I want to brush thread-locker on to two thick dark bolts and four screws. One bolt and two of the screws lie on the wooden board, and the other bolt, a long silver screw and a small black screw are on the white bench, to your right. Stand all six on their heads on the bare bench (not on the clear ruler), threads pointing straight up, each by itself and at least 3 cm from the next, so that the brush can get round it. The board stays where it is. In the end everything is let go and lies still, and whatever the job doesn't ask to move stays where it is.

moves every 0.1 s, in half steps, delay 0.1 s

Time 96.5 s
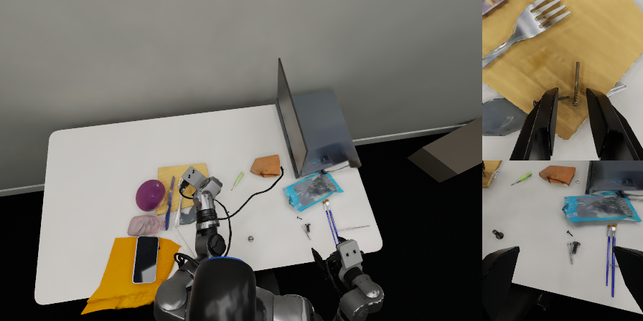C568 R562708272468560573593506536082e562705211 L466749324471592527561497579025e479706269

L501484513507502505500
L501482513507502505500
L501482513507502505500
L501482513507502505500
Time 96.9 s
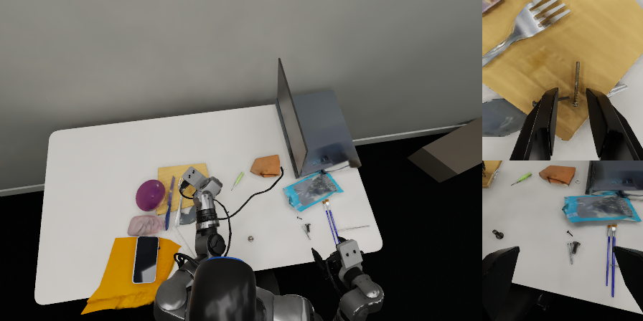C568 R562708272468560573593506536082e562705211 L466749324471592527561497579025e479706269

L501482513507502505500
L501482513507502505500
L501482513507502505500
L501484510
L501488507
L501494504
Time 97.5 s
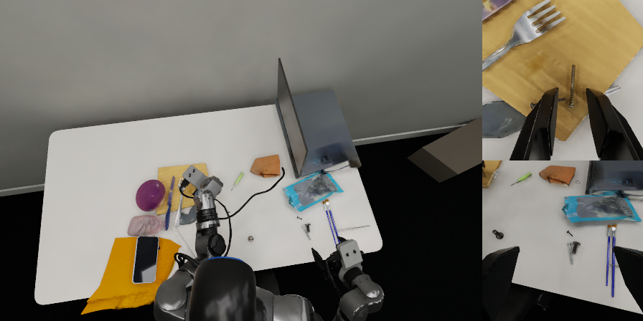C568 R562708272468560573593506536082e562705211 L466748326469591529562496578025e479706269

L501496504
L500496503
hold
hold
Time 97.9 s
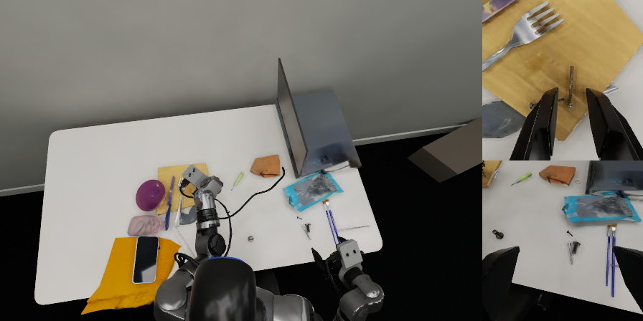C568 R562708272468560573593506536082e562705211 L466747326469590530562495578025e479706269

hold
L503500500500502500492
L503504497500504500492
L504510496500506500500
L506518495500508500500
L504518496500506500500
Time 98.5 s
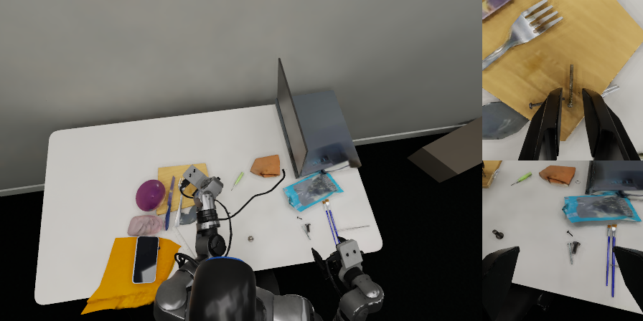C568 R562708272468560573593506536082e562705211 L467749326470590531564495577018e479706269

L501518499
L501516499
L501518499
L499514499
